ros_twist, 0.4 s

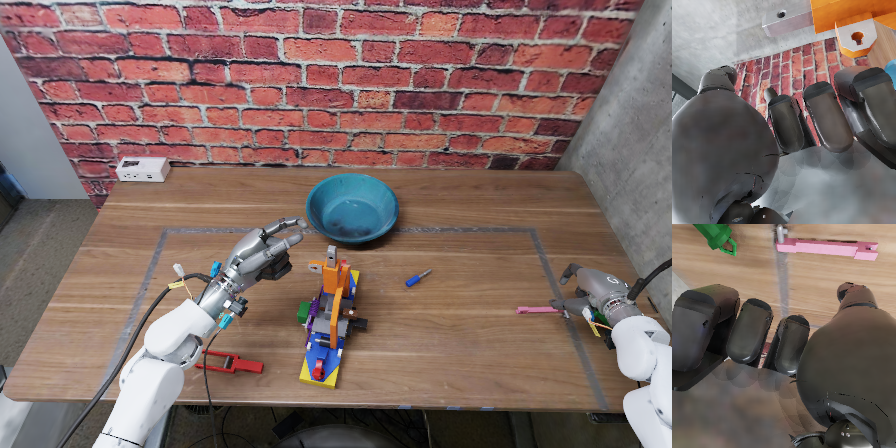R 538 -479 101, 38 18 -90, -78 59 -21, 45, tips -24 -129 249, -21 -184 250, -3 -137 150, 18 -140 143, 34 -151 127. L 526 83 308, 4 -93 37, 91 -12 -40, 37, tips -48 143 238, -46 187 238, -19 146 142, 0 150 131, 19 159 122. Camera 41 8 890, 66 1 -75, 2 -100 0

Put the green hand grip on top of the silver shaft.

right_twist: {linear: {x: -0.069, y: -0.245, z: -0.048}, angular: {x: 0.09, y: 0.34, z: -0.64}}
right_gripper: {position: 0.048}
right_thumb: {thumb_x: 0.000, thumb_y: 0.000, thumb_z: 0.000}
right_index: {index_x: 0.000, index_y: 0.000, index_z: 0.000}
right_middle: {middle_x: 0.000, middle_y: 0.000, middle_z: 0.000}
right_ring: {ring_x: 0.000, ring_y: 0.000, ring_z: 0.000}
right_little: {little_x: 0.000, little_y: 0.000, little_z: 0.000}
left_twist: {linear: {x: 0.000, y: 0.000, z: 0.000}, angular: {x: 0.00, y: 0.00, z: 0.00}}
left_gripper: {position: 0.040}
left_thumb: {thumb_x: 0.000, thumb_y: 0.000, thumb_z: 0.000}
left_index: {index_x: 0.000, index_y: 0.000, index_z: 0.000}
left_middle: {middle_x: 0.000, middle_y: 0.000, middle_z: 0.000}
left_ring: {ring_x: 0.000, ring_y: 0.000, ring_z: 0.000}
left_little: {little_x: 0.000, little_y: 0.000, little_z: 0.000}
